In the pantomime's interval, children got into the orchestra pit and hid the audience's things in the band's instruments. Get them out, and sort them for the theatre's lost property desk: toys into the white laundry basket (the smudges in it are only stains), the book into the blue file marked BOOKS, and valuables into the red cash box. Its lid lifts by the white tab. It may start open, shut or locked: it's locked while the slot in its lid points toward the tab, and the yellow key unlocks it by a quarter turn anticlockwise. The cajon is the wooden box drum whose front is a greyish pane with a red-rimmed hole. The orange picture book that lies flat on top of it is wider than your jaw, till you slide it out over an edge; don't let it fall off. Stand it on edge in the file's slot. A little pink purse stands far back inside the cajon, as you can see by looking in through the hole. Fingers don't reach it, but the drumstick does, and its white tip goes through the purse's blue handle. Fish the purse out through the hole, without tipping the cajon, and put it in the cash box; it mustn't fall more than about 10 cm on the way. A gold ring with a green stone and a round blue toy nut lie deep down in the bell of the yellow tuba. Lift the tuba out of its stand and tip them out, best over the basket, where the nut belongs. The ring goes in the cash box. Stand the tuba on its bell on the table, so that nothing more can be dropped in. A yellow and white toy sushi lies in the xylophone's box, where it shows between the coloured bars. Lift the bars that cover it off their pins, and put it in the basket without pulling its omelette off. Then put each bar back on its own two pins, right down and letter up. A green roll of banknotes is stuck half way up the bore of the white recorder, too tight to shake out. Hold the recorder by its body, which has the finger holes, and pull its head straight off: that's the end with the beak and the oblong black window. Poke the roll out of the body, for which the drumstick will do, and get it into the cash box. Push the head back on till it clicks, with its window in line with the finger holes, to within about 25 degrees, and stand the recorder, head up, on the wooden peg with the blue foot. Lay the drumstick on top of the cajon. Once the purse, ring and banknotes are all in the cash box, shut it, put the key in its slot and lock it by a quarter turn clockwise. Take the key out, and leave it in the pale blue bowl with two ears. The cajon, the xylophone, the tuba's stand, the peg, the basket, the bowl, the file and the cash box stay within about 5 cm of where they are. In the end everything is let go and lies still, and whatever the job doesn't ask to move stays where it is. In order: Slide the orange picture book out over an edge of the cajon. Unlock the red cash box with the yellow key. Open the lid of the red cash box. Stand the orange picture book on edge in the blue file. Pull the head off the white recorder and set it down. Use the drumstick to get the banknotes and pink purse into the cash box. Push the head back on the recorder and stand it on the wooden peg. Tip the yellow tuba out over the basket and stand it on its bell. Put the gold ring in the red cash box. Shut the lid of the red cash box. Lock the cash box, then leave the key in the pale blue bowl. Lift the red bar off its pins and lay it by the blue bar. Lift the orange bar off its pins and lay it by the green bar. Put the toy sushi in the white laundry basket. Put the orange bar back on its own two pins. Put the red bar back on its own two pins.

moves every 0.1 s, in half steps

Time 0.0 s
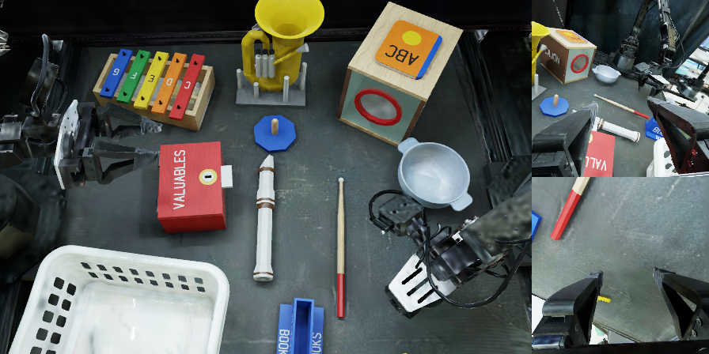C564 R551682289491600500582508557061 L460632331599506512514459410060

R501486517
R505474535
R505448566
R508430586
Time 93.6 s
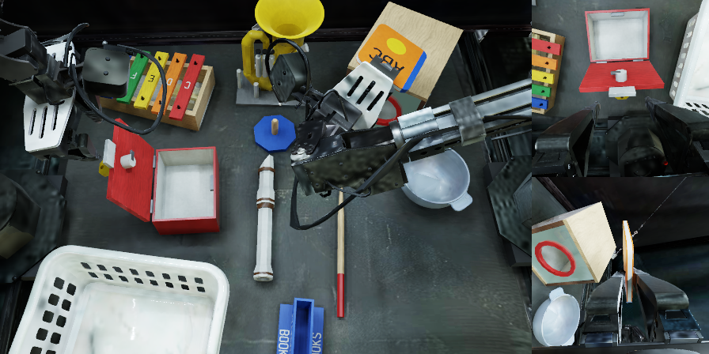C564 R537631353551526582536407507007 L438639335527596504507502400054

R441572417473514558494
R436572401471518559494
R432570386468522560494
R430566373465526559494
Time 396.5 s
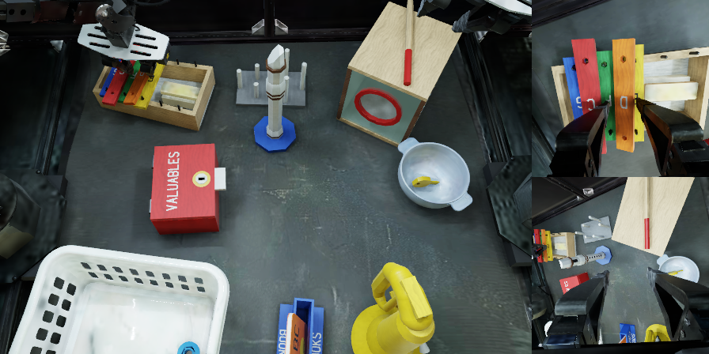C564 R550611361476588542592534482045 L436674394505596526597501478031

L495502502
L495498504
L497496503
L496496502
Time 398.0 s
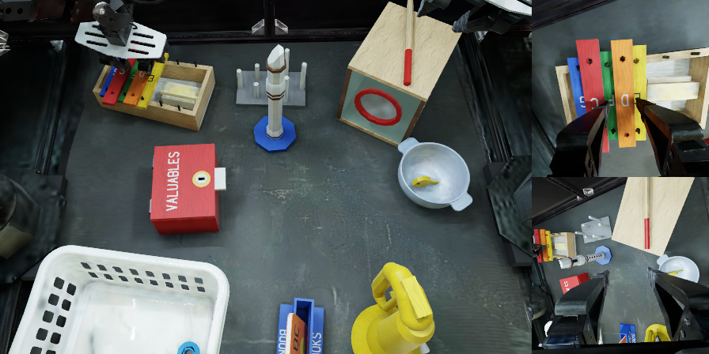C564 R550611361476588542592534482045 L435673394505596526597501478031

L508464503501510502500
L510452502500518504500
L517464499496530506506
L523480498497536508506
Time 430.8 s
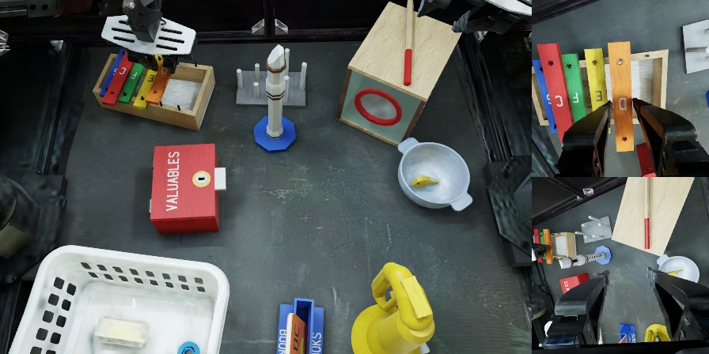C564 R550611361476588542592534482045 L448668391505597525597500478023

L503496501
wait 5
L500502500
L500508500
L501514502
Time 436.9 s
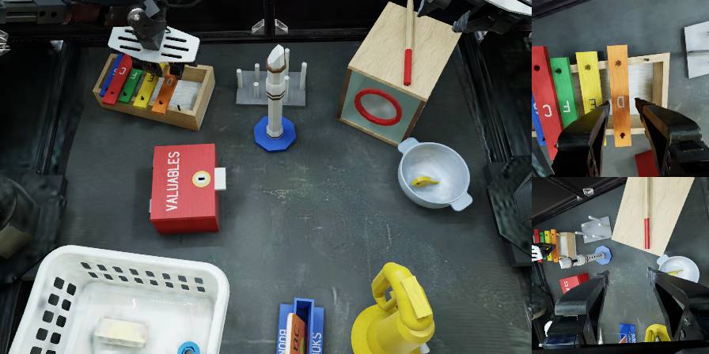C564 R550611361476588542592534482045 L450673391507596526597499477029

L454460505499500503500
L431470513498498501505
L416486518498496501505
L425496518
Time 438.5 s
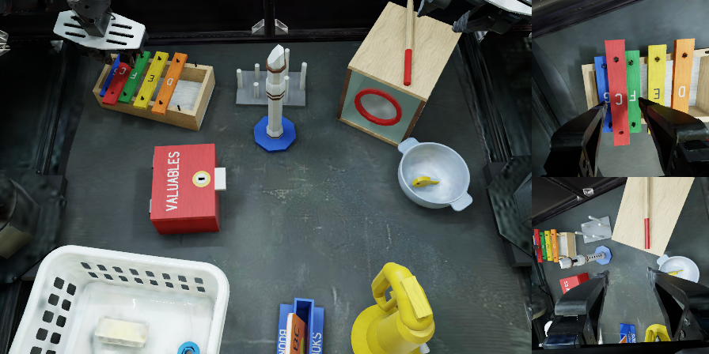C564 R550611361476588542592534482045 L428670396507596526597499477038

L492512501
L491508500
L492506501
L492506501
L492506501
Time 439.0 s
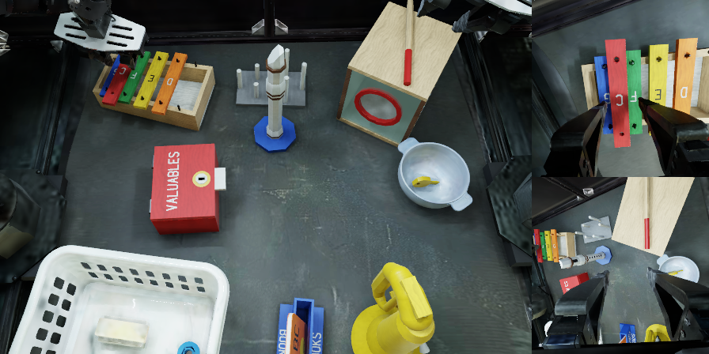C564 R550611361476588542592534482045 L427671396507596526597499477038

L494504501
hold
hold
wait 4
L498502501501500502500
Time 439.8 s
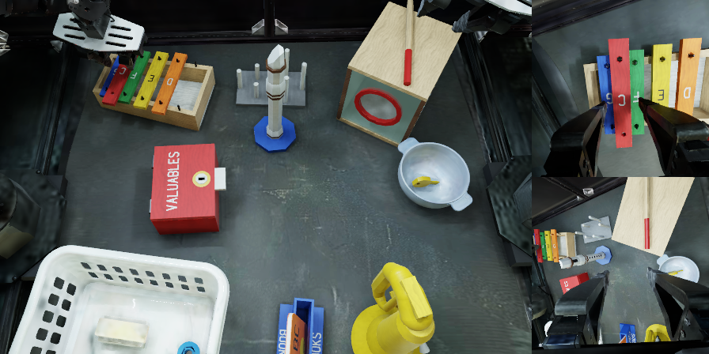C564 R550611361476588542592534482045 L427671396506596526597499478038

L498504501
L498510501
L498514501
L501512502
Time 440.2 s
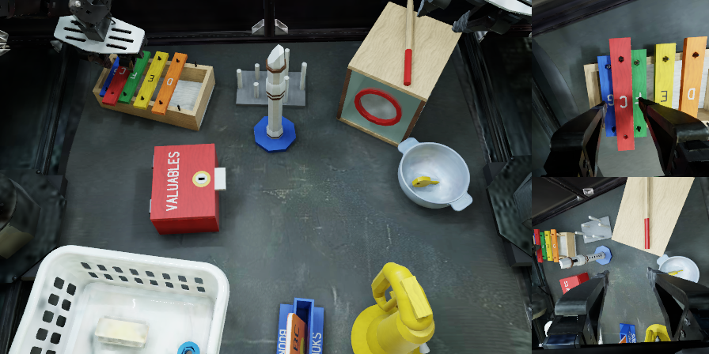C564 R550611361476588542592534482045 L426673396506596526597500477038

L500510500
L500508500
L500504500
hold
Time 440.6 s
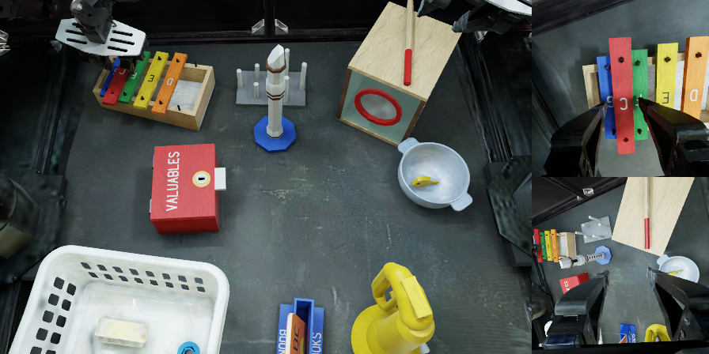C564 R550611361476588542592534482045 L426674396506596526597500477038

hold
hold
L500502500501500502462
L500500500501500502462
L502500499501500502475
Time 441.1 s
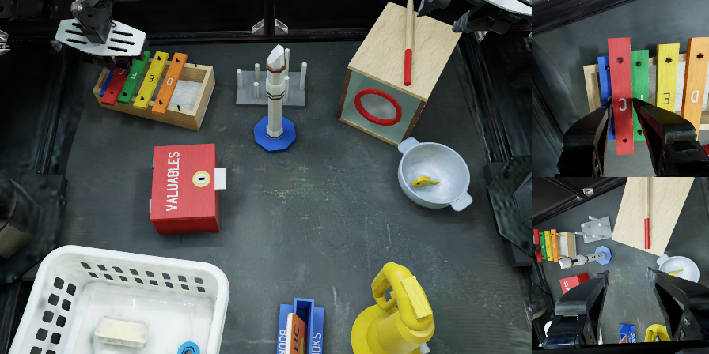C564 R550611361476588542592534482045 L426674396505596526598501478023

L502500499501500502477
L500500500500500500477
L500500500500500500477
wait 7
L504480505504500498490
L508458512505500496490
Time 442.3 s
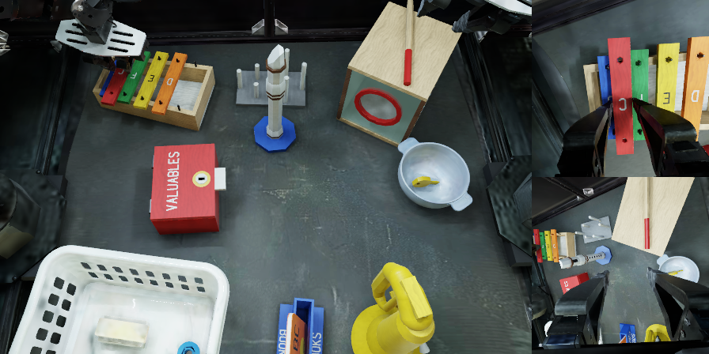C564 R550611361476588542592534482045 L426674396505596526598501478023

L512448508
L519446503503500497490
L543466494500500500490
L570484484
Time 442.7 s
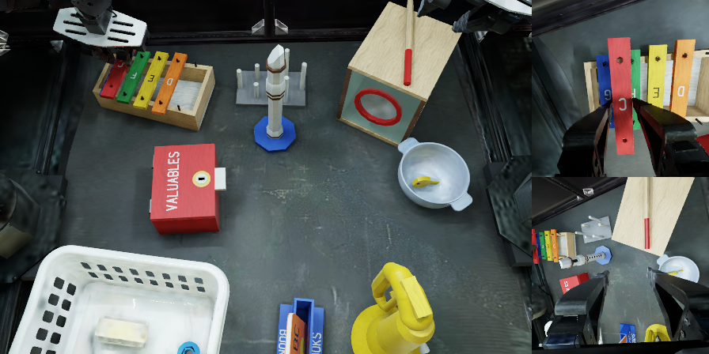C564 R550611361476588542592534482045 L429668395504597525598501480023

L589492482
L591494483
L563492494
L557490496
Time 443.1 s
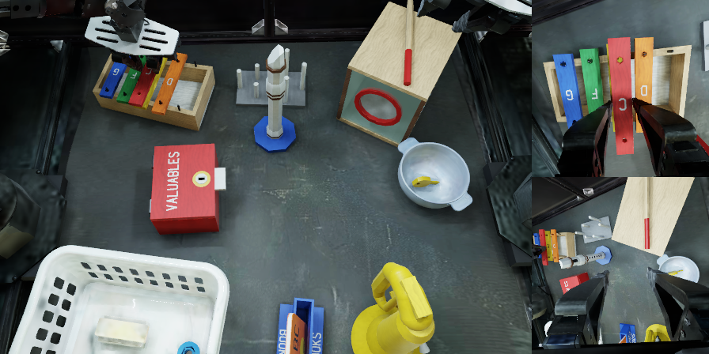C564 R550611361476588542592534482045 L442669392504597525598502479023

L556492497
L558490494
L544488496
L537490499
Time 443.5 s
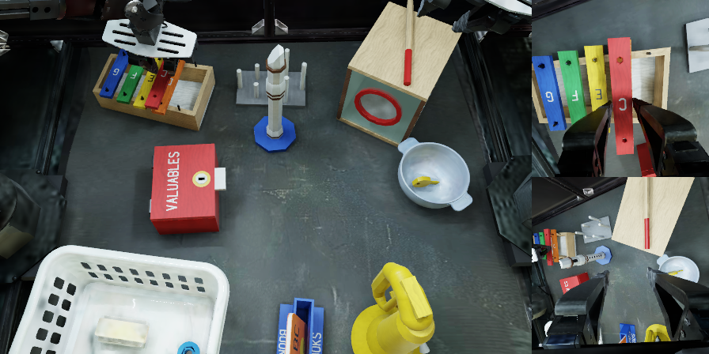C564 R550611361476588542592534482045 L448669390503597525598502478023

L535490500
L534490498
L532488499
L529490500
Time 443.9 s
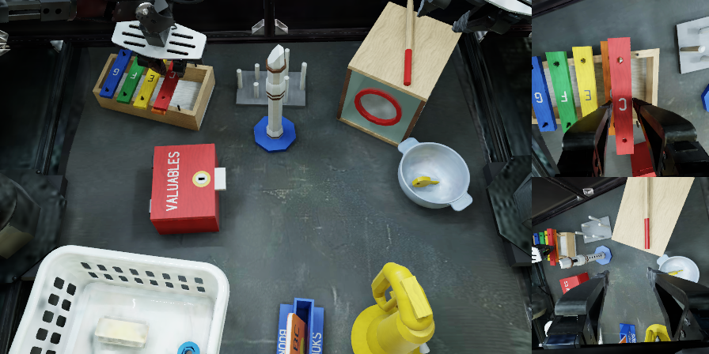C564 R550611361476588542592534482045 L452669389503597525598502479023

L527490501
L529490500
L529488500
L522488501
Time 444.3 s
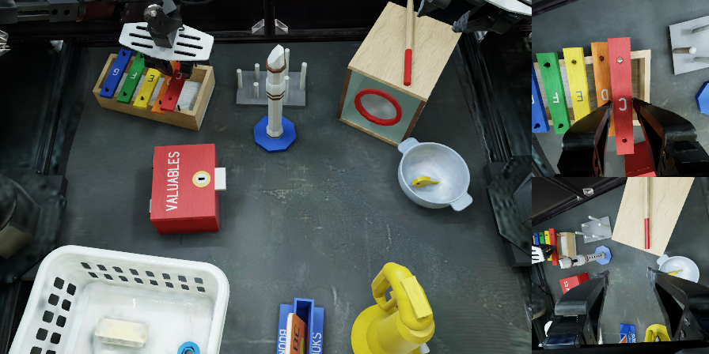C564 R550611361476588542592534482045 L455669389503597525598502479023

L516488502
L513488505
L511488504
L511488504
L512488503
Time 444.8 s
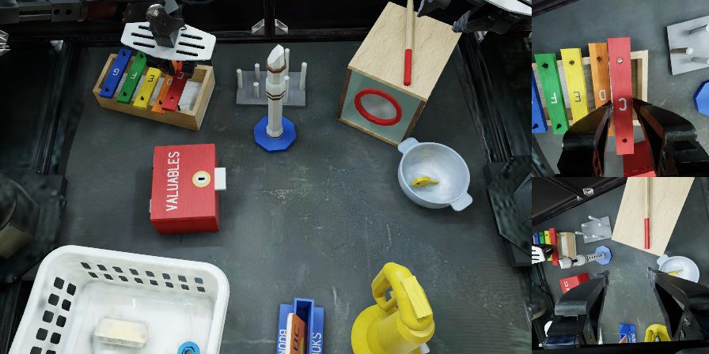C564 R550611361476588542592534482045 L456669389504597525598502479023

L508490503
L505492502
L503494501
L501496502
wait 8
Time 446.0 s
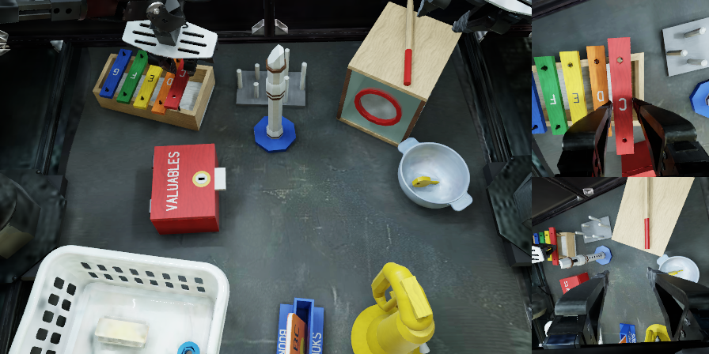C564 R550611361476588542592534482045 L457668389504596526598501478023

L502504499
L501510497
L503514497
L501522497496500502490
L498528496
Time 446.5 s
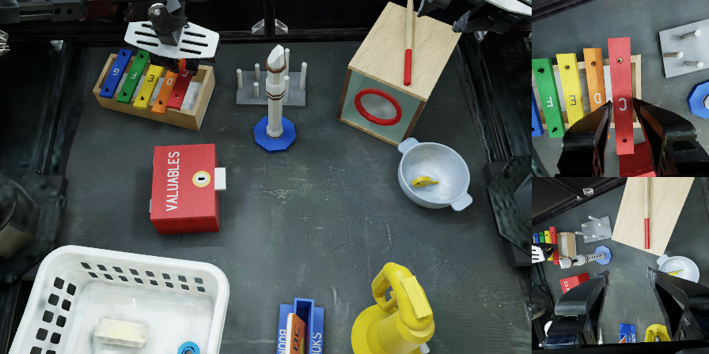C564 R550611361476588542592534482045 L458668390506596527598500478023

L497526497
L497520497
L494518496
L496516495
L494516496
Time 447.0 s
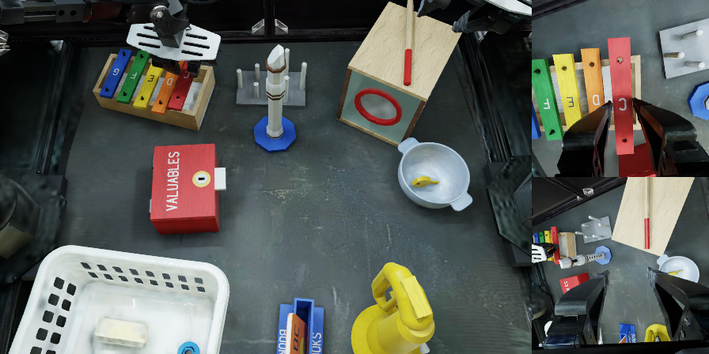C564 R550611361476588542592534482045 L458670390506596527598500478023

L494516496
L495512498
L495510498
L495506498
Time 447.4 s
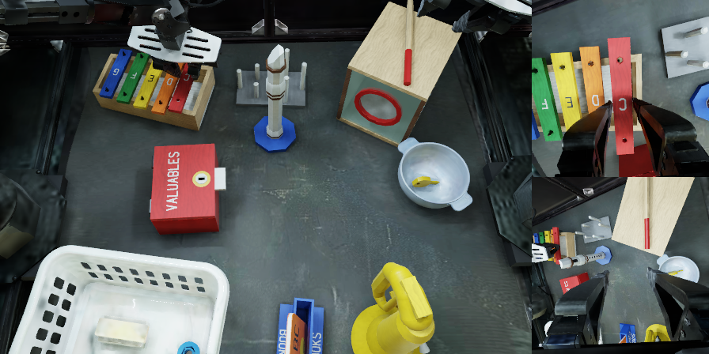C564 R550611361476588542592534482045 L458671389505597526598501478023

L496504500
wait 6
L498502501
L498504501
L496506502498502501490
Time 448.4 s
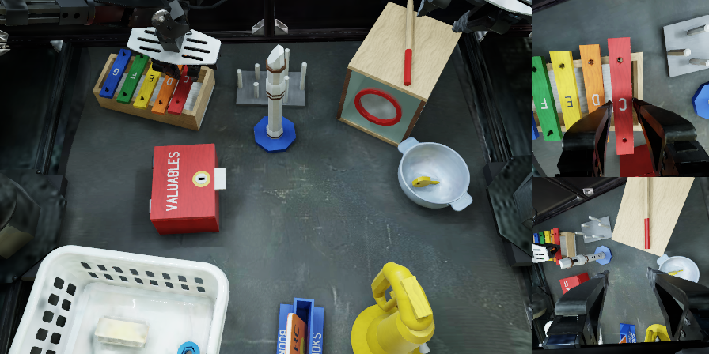C564 R550611361476588542592534482045 L458672389504597525597501478023

L498506501
L499506503
L499506503
L499506503
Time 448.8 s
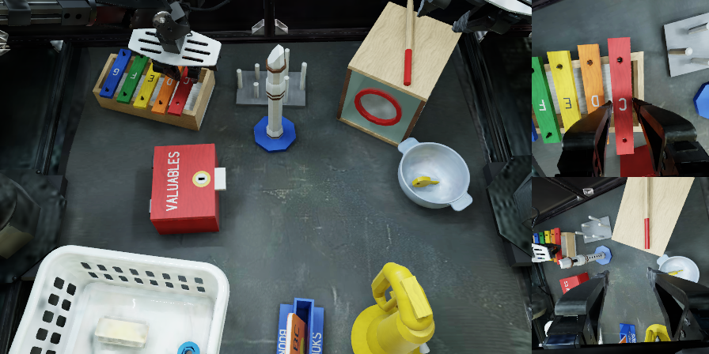C564 R550611361476588542592534482045 L458673389504597524597501477023

L499506503
L498508501
L498508501
L500512500
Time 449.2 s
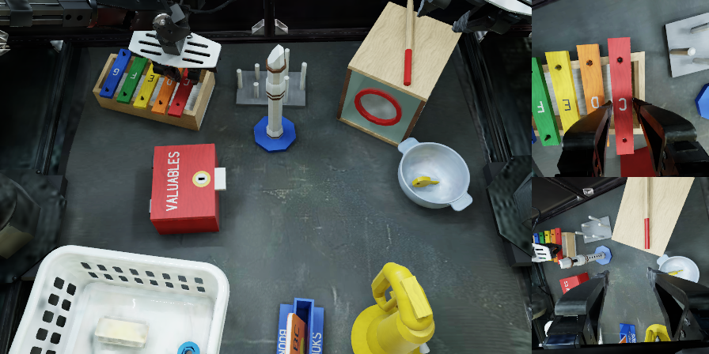C564 R550611361476588542592534482045 L458674389505597524597501477023

L499514503
L498514501
L500514500
L498514501
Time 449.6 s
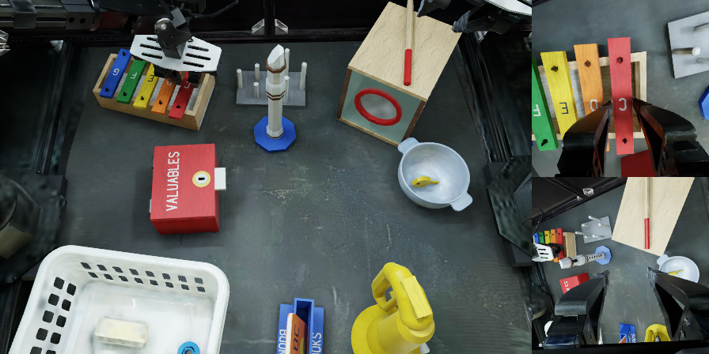C564 R550611361476588542592534482045 L458676389505597524597501477023

L498510501
L500500500
hold
L500498500
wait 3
L500498500500500500514
L500498500500500500506
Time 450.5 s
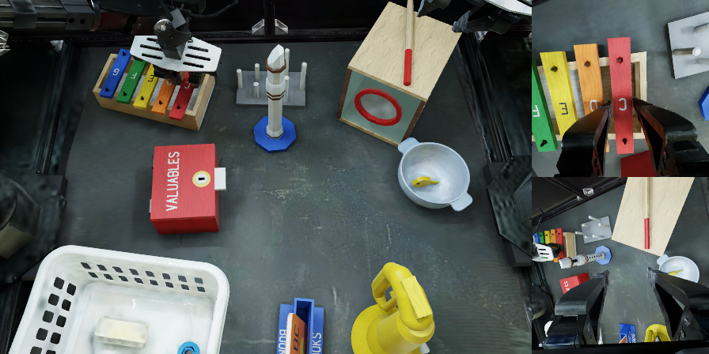C564 R550611361476588542592534482045 L458676389505597525597501477027

hold
hold
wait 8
L507482506503500497500
L513468510506500493500
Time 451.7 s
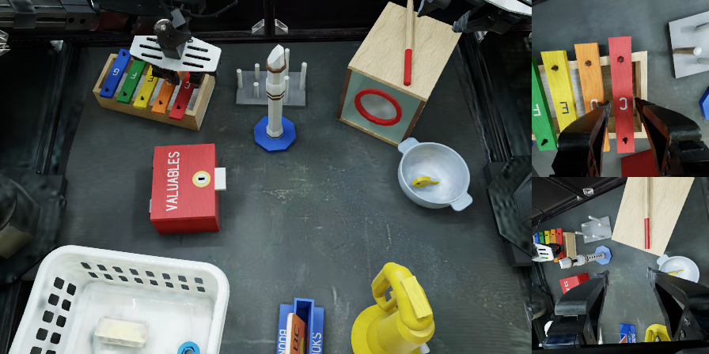C564 R550611361476588542592534482045 L458676389505597525597501477029

L513462510506500493500
L510464507505500496500
L499454498500500500505
L492442492497500503505
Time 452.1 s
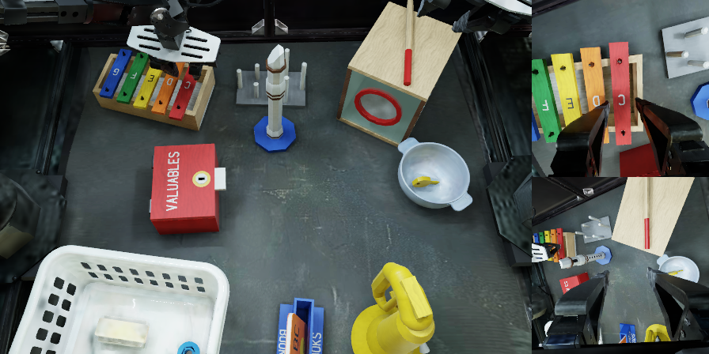C564 R550611361476588542592534482045 L458670389505597525597501478032

L491424489498502501516
L493414490500502500514
L496406491502502499521
L497404488501500497514
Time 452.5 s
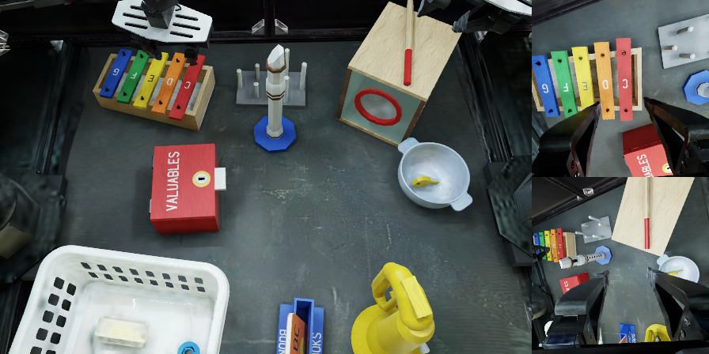C564 R550611361476588542592534482045 L455656388504597524597502478055

L500436491501502497508
L504468494
L505488498
L506492499
